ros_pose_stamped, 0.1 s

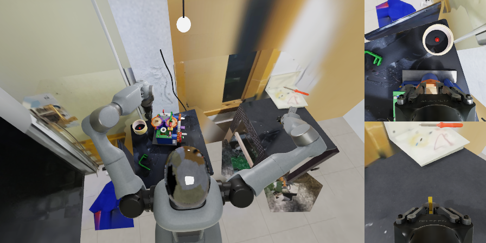R 524 -738 64, 49 -33 -81, -52 -85 4, 8. L 551 191 169, -1 1 -100, 99 -12 -1, 21. Camera -173 16 1247, 54 -3 -84, -8 -100 -2
right_pose: {position: {x: 0.5242, y: -0.7380, z: 0.0635}, orientation: {x: 0.916, y: -0.252, z: 0.295, w: 0.101}}
right_gripper: {position: 0.0080}
left_pose: {position: {x: 0.5511, y: 0.1908, z: 0.1693}, orientation: {x: -0.749, y: -0.662, z: -0.002, w: 0.007}}
left_gripper: {position: 0.0214}

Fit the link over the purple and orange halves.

right_pose: {position: {x: 0.5240, y: -0.7379, z: 0.0636}, orientation: {x: 0.916, y: -0.253, z: 0.294, w: 0.102}}
right_gripper: {position: 0.0000}
left_pose: {position: {x: 0.5512, y: 0.1910, z: 0.1690}, orientation: {x: -0.749, y: -0.663, z: -0.002, w: 0.007}}
left_gripper: {position: 0.0081}
